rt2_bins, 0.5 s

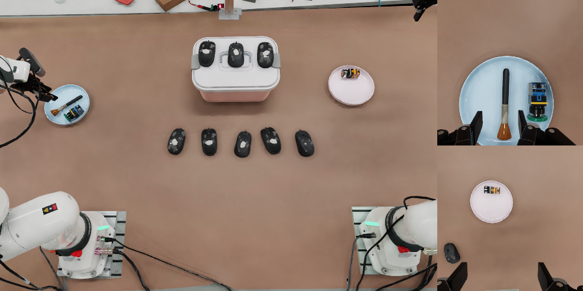R 537 -553 419, -14 -5 -99, -4 -100 5, 89. L 517 707 109, 13 -19 -97, -78 -63 1, 50. Camera -37 31 1053, 32 2 -95, -1 -100 -3

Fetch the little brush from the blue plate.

0 128 128 128 128 128 128 0 127 130 120 127 127 124 112
